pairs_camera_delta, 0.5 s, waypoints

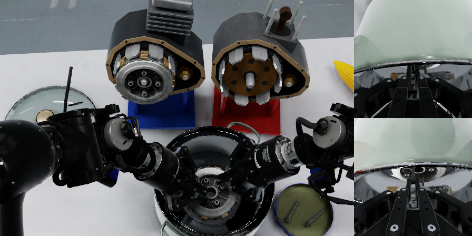R 96 126 838, -62 38 69, 2 89 -46, 10. L 46 147 830, 61 44 66, 14 -88 46, 10. Camera 902, 0 -46 -89

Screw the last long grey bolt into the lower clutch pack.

R: position x=+4 y=+5 z=+5 rotation rx=+0.0 ry=+8.5 rz=+15.3 grip=-6 | L: position x=+0 y=+0 z=+0 grip=-10
